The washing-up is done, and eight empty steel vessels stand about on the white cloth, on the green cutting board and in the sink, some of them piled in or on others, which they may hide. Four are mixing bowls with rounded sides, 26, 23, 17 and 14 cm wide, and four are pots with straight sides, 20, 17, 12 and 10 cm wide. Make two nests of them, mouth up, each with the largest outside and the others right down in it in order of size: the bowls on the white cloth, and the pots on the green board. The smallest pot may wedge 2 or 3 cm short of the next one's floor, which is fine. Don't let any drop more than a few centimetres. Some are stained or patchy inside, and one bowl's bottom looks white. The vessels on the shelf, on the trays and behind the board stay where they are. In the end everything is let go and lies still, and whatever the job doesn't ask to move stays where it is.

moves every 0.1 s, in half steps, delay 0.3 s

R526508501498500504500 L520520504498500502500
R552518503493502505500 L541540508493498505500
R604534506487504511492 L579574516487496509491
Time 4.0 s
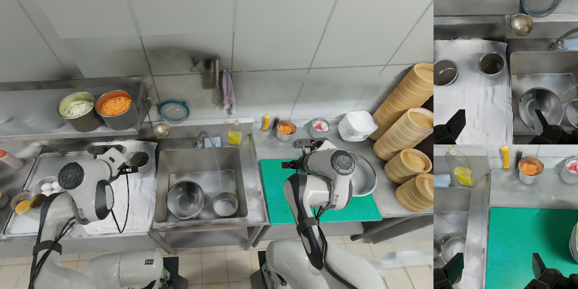C556 R586716364500588547600497505088e575669214 L405711358499587550600499504088e427669207

R648548511481504512492 L612600523485494513491
R679556516478506516487 L634620532483494512485
R695558522476506518494 L643632533481494512493
R701560524474506517489 L645636535479494512487
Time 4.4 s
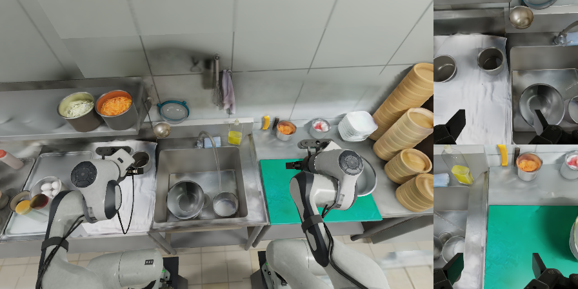C556 R595720364496590544600503504080e577666218 L412719359494589545600504505079e428666209

R702562526472506515494 L645636535477494512493
R700562526472506515489 L647636537477494510487
R690562527472504517495 L651632539475494510493
R684558531472504519489 L646634543477492510488
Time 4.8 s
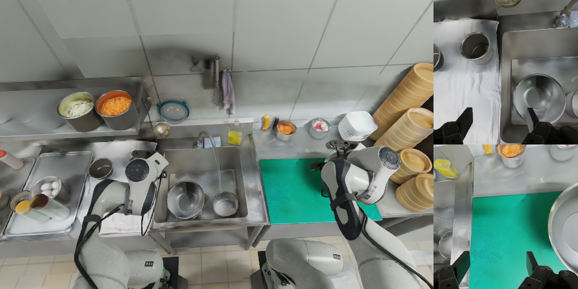C556 R623728364487592536599514499069e582654232 L432739362483592536599515508066e432657221

R684556531474504519494 L636638546477492510494
R682554530474504519489 L628646549477492510489
R640538528479500510494 L592606541484494502494
R636536526477500506495 L593606539482494498495
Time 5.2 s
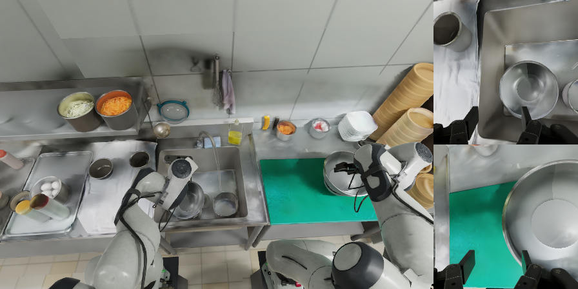C556 R653739366476593527596527492058e591644263 L455762364472593525596527508054e437645249

R600528526481498504500 L563570534488496495500
R622538522481498510494 L564582527488494499500
R599530512485498507494 L552568521490494499500
R628542509485500513495 L568600521488492501500
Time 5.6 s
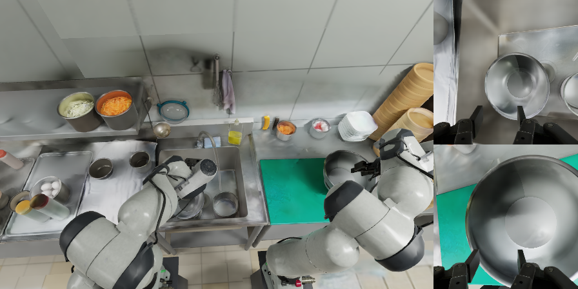C556 R668744368471593521594532488053e594644291 L466776368469593519595530508048e437643275

R643550512484500517495 L576636520486494501493
R661552516484502520495 L581670518483494504493
R649550515486500519493 L571694511483494504492
R625548515488498517500 L557700510487494505500
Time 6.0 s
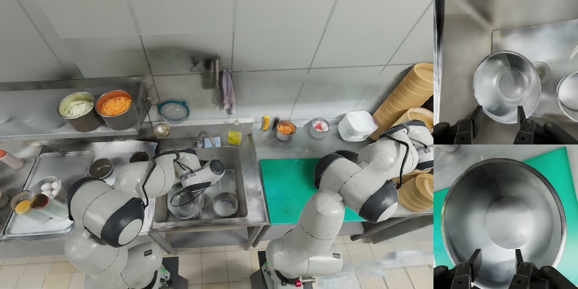C556 R684748369466593515592536484047e602656315 L473787371467593516595532508048e429649302

R577530516491496511500 L537666514493494505500
R538510518495496506500 L520626516497496506500
R512492521 L512564521
R498480520 L506520525506500503500
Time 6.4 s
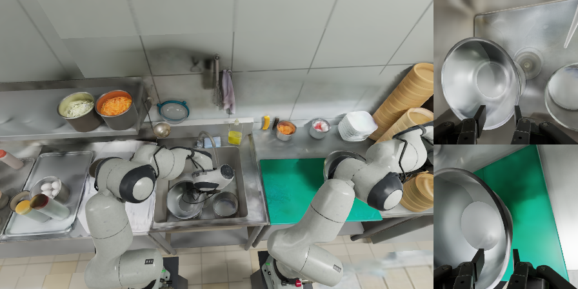C556 R704757369458590510588543481040e621673325 L482816370466594507594533507041e430666327

R494478516 L504492524508500503500
R495482510 L500482520510500503500
R495488506 L498484516508500505500
R498492502 L497486512508502505500
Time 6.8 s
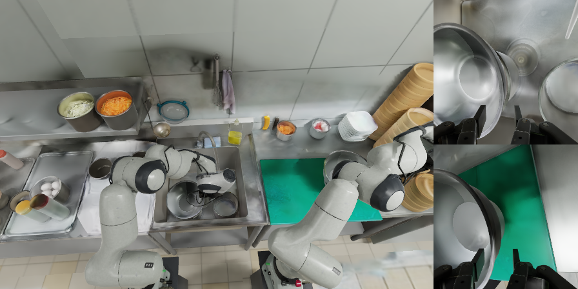C556 R706757371458590507589543482040e626679326 L483826370466594504594533508041e433677336

R500496498 L497486510506502505500
R500498498 L497488506
L498490504
L496494502
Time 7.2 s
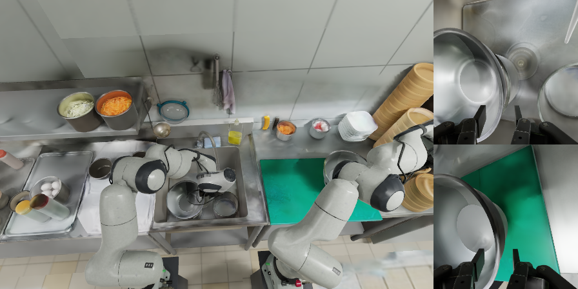C556 R706756372457590508588544481040e626679325 L484826372465594506594534508041e433676335

L496498500
L496502498
L496504496
L496504496
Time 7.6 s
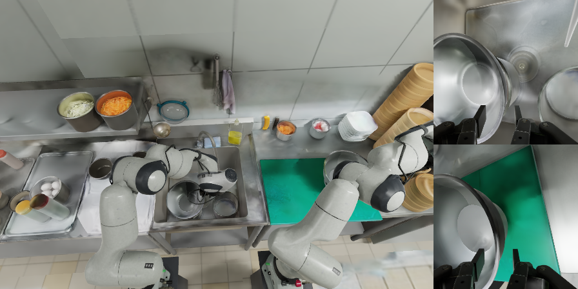C556 R706756371457590509588544481040e626679325 L484824373464593508593535508041e434675335

L498504496
L501502494
L501502494
L500502496
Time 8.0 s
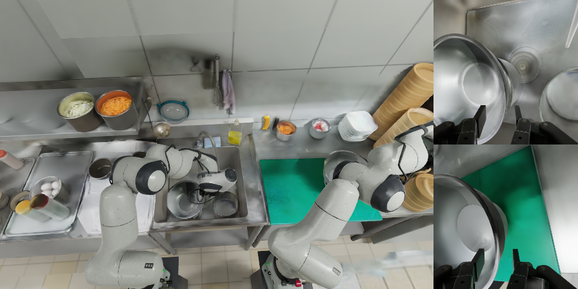C556 R706756371457590509588544481040e626679325 L483824373464593508593535508041e434675335

hold
hold
hold
hold
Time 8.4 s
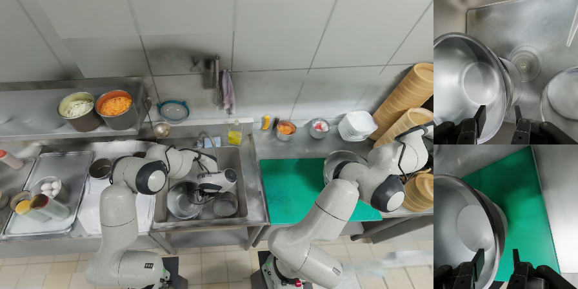C556 R706756372457590509588544481040e626679325 L483824372464593507593535508041e434675335

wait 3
R488516497 L497520506
R474530495 L491540509
R466548497 L483560512
R464558498 L481574510
R468554499 L487574507
R474548495 L493570507
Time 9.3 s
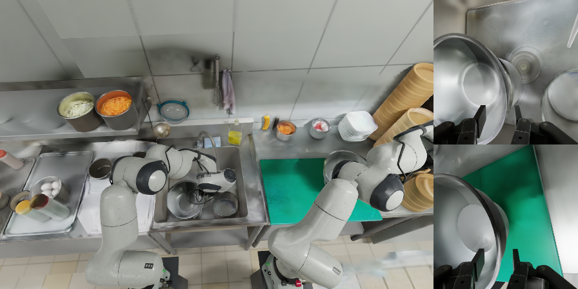C556 R703758372456590509587544480040e625679326 L481826374464593508593535508041e434677335

R485530492502496496500 L505550509
R495514491502494496500 L511532511
R499504492502494496500 L513520511
R503500492502492496500 L513516513
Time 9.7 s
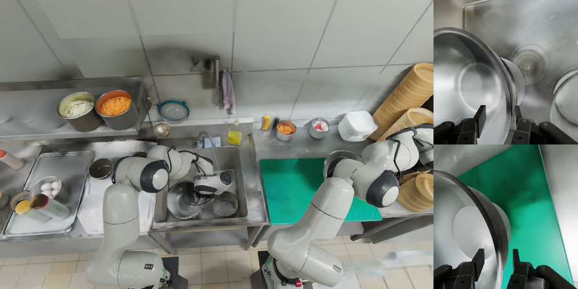C556 R699766373456589508587545478040e621677328 L477835373464593507593535507041e435680338

R503502492502492496500 L511514511
R503504492502492496500 L511514511
R503504492502494496460 L509514507502498500460
R501504494500496498460 L506514505500498500460
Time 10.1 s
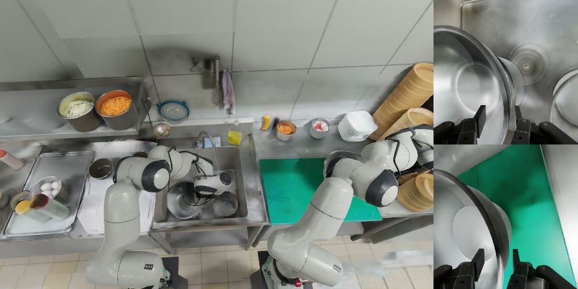C556 R699766373456590509587544479040e621677328 L478836374465593507593535508041e435682339

R498502496500498500460 L502510502500498500460
R498500498498498500476 L498504500500500500474
R500500500500498500489 L498472498500500500489
R500500500500500500489 L500444496
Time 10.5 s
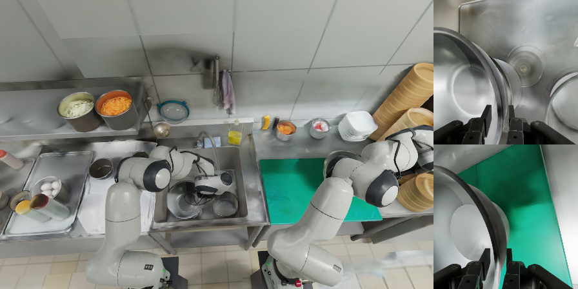C556 R699767372457590509588544481011e620676328 L479837374465593507593535508011e435683339

R500500500500500500489 L498392496
L493344493
L477304486
L456280477499502506497
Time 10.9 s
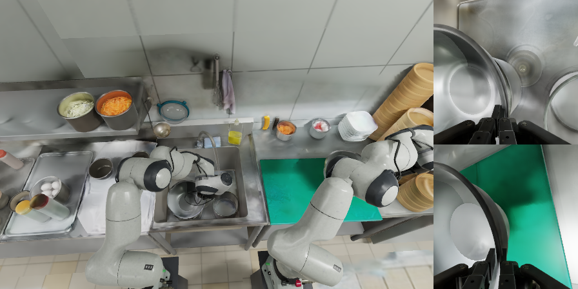C556 R699766372458590508588543481011e620676328 L482834375466594507594533509003e434679337

L433278467499504508497
L420284456499504510497
L401296446499504510497
L390308439501502510497
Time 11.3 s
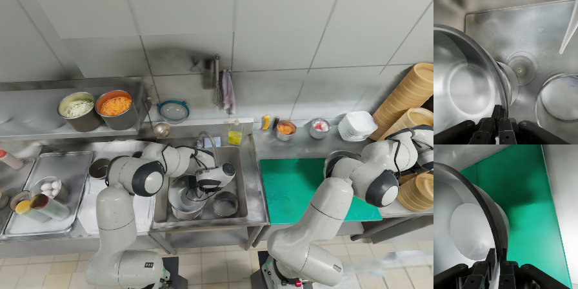C556 R699766372458590508588543481011e620676328 L484811376468595507595531510003e432666326

L370324431503502510497
L357334425505502511497
L339354420507502511497
L329366419511502511497
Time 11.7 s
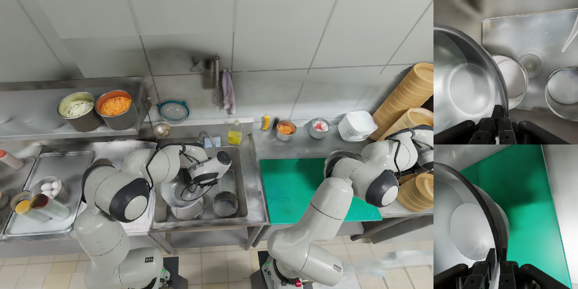C556 R699766372458590508588543481011e620676328 L476784371469595504595530508003e431649300

L321376424511500511497
L323382424509500507497
L330388431508500503497
L335392437
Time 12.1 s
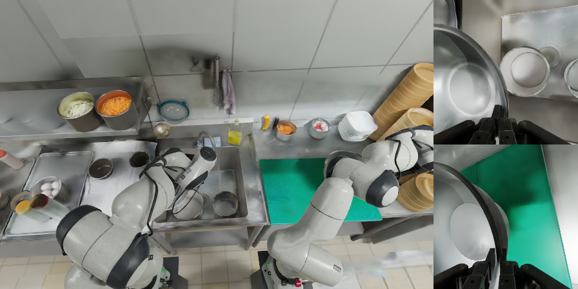C556 R699767372457590509588543481011e620676328 L456765362466594505594533507003e436642265

L340396448
L346400454
L347400464
L342400474
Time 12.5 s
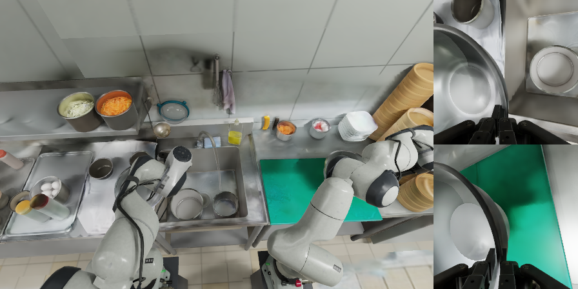C556 R699767372457590509588543481011e620676328 L431748356464593506593535509003e437647240

L337398484
L336396490
L345396499
L353396503
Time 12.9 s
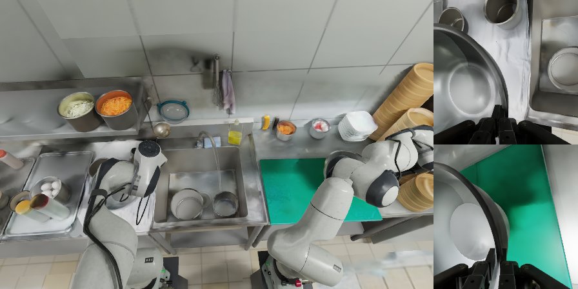C556 R699767372457590509588543481011e620676328 L409735353466594507594533509003e436651230

L381414504
L407432505
L445460505494504503497
L470478503494504503497
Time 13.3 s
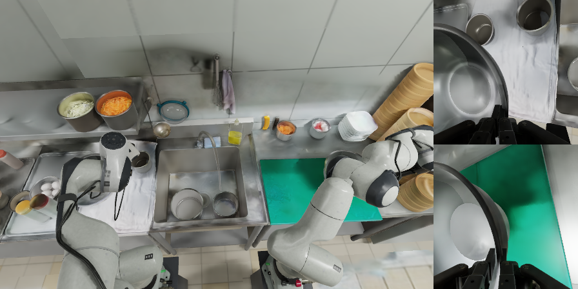C556 R699767372457590509588543481011e620676328 L385719354466593509594533511003e437651230

L486488501494504501497
L490490497496504502497
L490488495
L490486495
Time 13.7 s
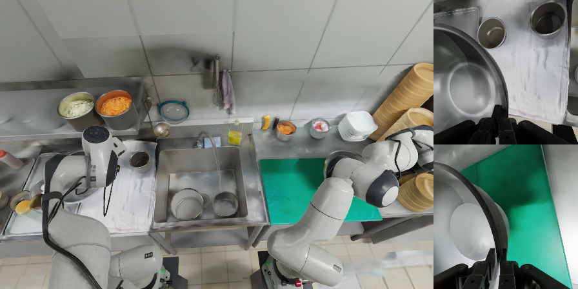C556 R699767372457590509588543481011e620676328 L381717355466593509594534510003e436650232

L490488495
L490492495
L494496495
hold
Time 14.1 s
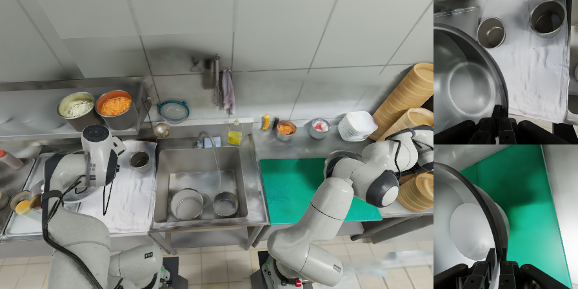C556 R699767372457590509588543481011e620676328 L381716355466594508594534509003e436650232

hold
hold
hold
hold
